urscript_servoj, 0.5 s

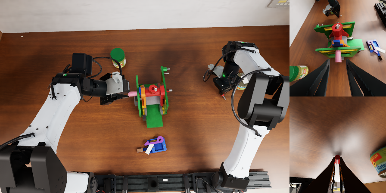R joints -8 134 103 -75 8 -30, 375 -332 20, -27 -10 -96, 37 -93 -1, 11. L joints -4 94 68 -47 46 78, 330 103 161, 14 -74 -66, -99 -7 -14, 37. Camera 67 31 785, 36 0 -93, -2 -100 -1
servoj([-0.1483, 2.3330, 1.8049, -1.3032, 0.1380, -0.5256]) # right
rq_move(227) # right
servoj([-0.0785, 1.6389, 1.1825, -0.8279, 0.8002, 1.3691]) # left
rq_move(158) # left

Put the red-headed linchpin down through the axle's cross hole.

servoj([-0.1292, 1.9843, 1.5319, -1.1312, -0.0932, -0.6476]) # right
rq_move(255) # right
rq_move(155) # left
